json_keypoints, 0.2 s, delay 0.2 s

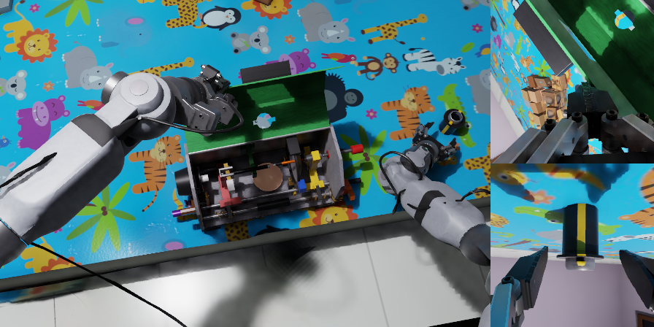R 599 -539 288, 53 -68 -50, 78 62 -1, 67. L 627 32 674, 50 -45 -74, -54 50 -67, 0. Camera 105 84 1605, 35 -6 -93, -17 -99 0
{"right": {"points": [535.0, -457.2, 348.3, 565.0, -566.1, 288.6, 633.4, -511.7, 287.9]}, "left": {"points": [566.8, 86.2, 763.1, 621.6, 37.2, 667.8, 632.4, 27.2, 681.2]}}

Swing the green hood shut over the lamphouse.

{"right": {"points": [535.3, -457.2, 348.7, 564.9, -566.2, 288.9, 633.8, -511.6, 288.1]}, "left": {"points": [494.2, 84.0, 752.4, 551.3, 31.6, 660.3, 561.6, 21.7, 674.4]}}
